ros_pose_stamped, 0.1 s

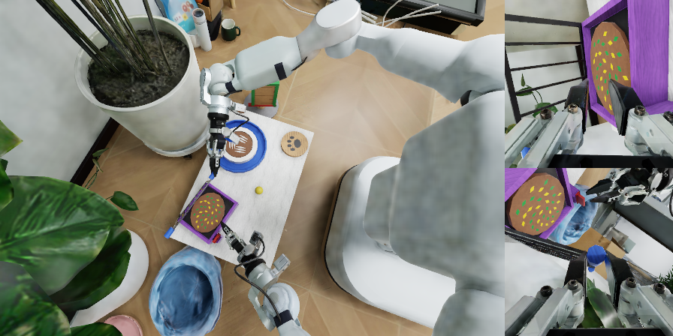R 534 61 408, -22 91 -36, -60 16 79, 17. L 456 203 323, 78 -46 -42, -36 21 -91, 19. Camera 357 189 1068, 10 -27 -96, -94 -33 0
right_pose: {position: {x: 0.5339, y: 0.0606, z: 0.4080}, orientation: {x: -0.325, y: 0.757, z: 0.559, w: 0.092}}
right_gripper: {position: 0.0172}
left_pose: {position: {x: 0.4564, y: 0.2026, z: 0.3234}, orientation: {x: -0.418, y: 0.732, z: -0.467, w: 0.267}}
left_gripper: {position: 0.0195}

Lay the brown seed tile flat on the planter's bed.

right_pose: {position: {x: 0.5339, y: 0.0607, z: 0.4080}, orientation: {x: -0.325, y: 0.757, z: 0.559, w: 0.093}}
right_gripper: {position: 0.0000}
left_pose: {position: {x: 0.4625, y: 0.1970, z: 0.3542}, orientation: {x: -0.414, y: 0.730, z: -0.472, w: 0.269}}
left_gripper: {position: 0.0198}
